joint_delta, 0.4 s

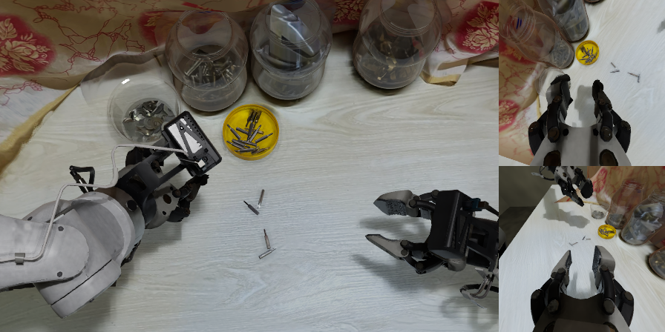R joints 4 -56 -60 -65 -37 -33 -63, 422 -116 133, 0 97 -24, 100 0 0, 40. L joints 24 -37 8 -117 39 38 -30, 433 133 124, 70 -27 -67, -56 -78 -28, 39. Camera 188 -17 1036, 28 8 -96, 26 -97 0

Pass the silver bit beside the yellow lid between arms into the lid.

done
